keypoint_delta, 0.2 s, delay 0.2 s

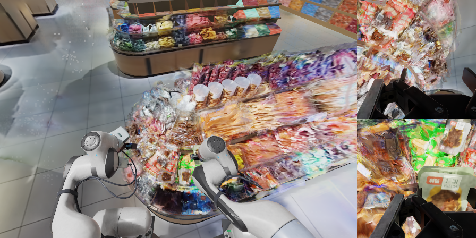R 133 834 415, -3 95 31, -99 1 -12, 68. L -293 771 450, 3 89 45, -100 3 1, 88. Camera 1214, 0 76 65, 100 0 0

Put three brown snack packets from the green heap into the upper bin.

R475504575502496502511498511
